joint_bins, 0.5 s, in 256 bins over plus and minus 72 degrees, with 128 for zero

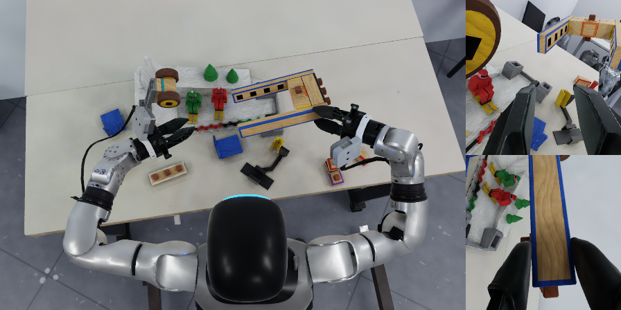R joints -26 -65 -16 -1 13 -39 63, 294 -154 246, 49 82 -31, 32 16 93, 31. L joints -36 87 -28 -5 -99 16 -41, 307 124 191, 47 -88 -9, -77 -46 43, 30. Camera -32 36 1013, 31 -1 -95, -4 -100 0

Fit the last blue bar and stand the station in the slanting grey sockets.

92 120 150 131 101 113 137 54 133 125 138 128 132 133 129 93
